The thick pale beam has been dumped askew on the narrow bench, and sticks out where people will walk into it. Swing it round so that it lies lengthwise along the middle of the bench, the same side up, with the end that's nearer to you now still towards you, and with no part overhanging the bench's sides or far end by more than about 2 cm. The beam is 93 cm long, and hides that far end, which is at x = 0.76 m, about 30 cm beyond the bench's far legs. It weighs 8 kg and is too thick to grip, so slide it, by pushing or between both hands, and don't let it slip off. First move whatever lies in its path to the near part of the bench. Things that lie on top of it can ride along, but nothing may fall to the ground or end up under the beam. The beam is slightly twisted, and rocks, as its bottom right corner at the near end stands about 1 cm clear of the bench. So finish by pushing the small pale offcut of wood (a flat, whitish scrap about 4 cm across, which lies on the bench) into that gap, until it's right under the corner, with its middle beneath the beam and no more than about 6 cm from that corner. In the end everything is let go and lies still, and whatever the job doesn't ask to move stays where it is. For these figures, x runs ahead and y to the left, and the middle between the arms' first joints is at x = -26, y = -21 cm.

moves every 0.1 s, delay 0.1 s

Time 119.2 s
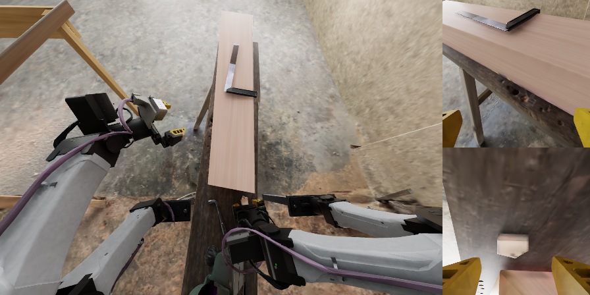C571 R528636235493593535402499482057 L466591308574538556556511418094

R506508487493503497492
R505507491495502497492
R504508494496502498492
R503509496498501499492
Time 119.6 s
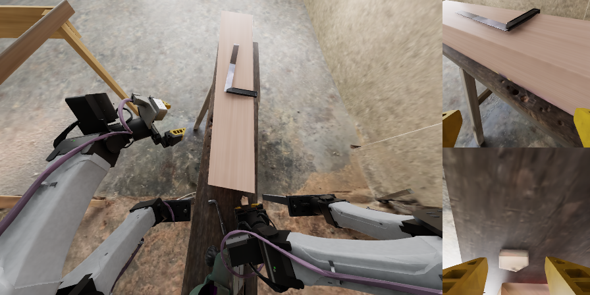C571 R528638233495595531401500483045 L466591308574538556556511418094

R503508497498501499492
R503509498499501499492
R505510499499501499492
R505511500499501498492
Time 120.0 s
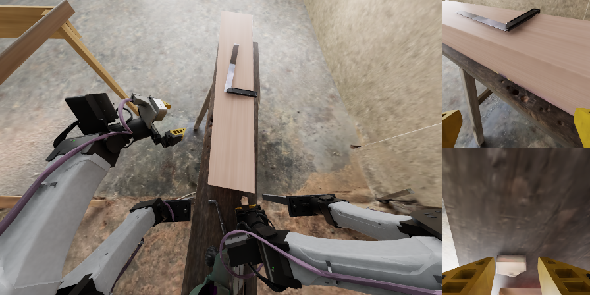C571 R528639232494595530401499484033 L466591308574538556556511418094

R506510500499501498492
R505508500499501498492
R505506500499501499492
R505506500499501499492
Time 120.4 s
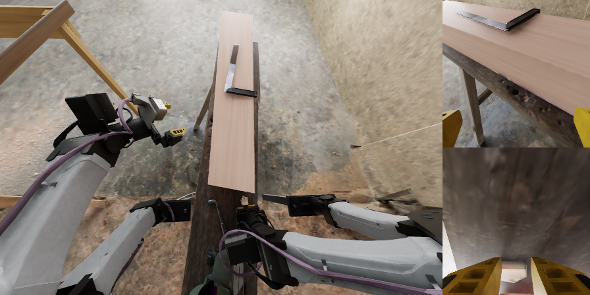C571 R528640232494595530401499484021 L466591308574538556556511418094

R506506500499501498494
R506505500
R505504500
R504503500
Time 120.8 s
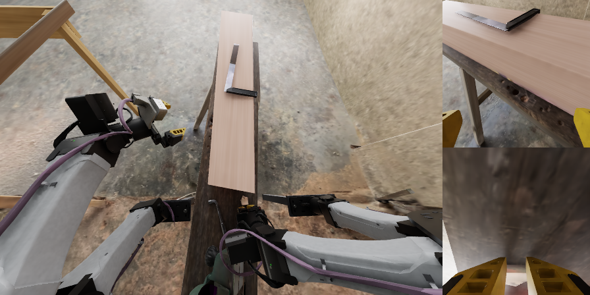C571 R529641232495595530401500484016 L466591308574538556556511418094

R502501500
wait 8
R500500502
R499500504499500500500
R499500507498500499500
R498500510497500499500
R497500514497501499500
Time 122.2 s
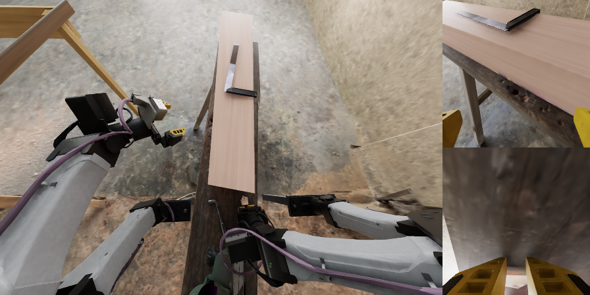C571 R529641232496596527401500485016 L466591308574538556556511418094

R497500518
R496500520500501500500
R495500520501501500500
R495500520
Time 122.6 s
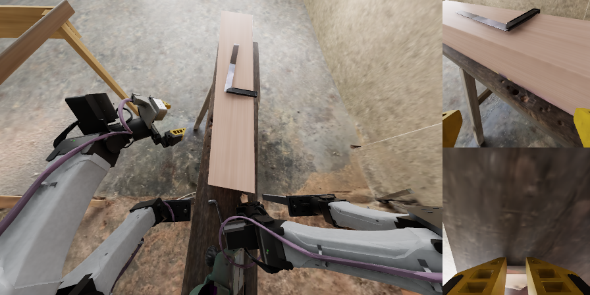C571 R528641237498597524401500488016 L466591308574538556556511418094

R494500521502501500500
R494500521503502501500
R493500520504502501500
R493500520507502501500
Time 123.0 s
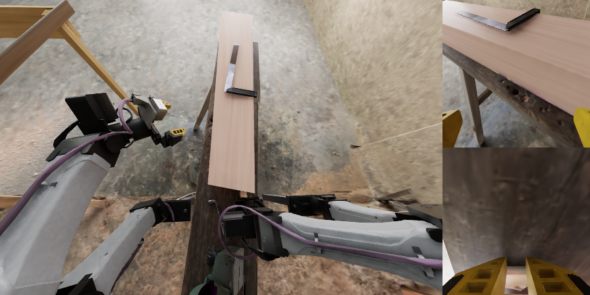C571 R528641240498597524400500491016 L466591308574538556556511418094

R493500519510502501500
R493500520512502501500
R493500521514502501500
R493500521515503501500
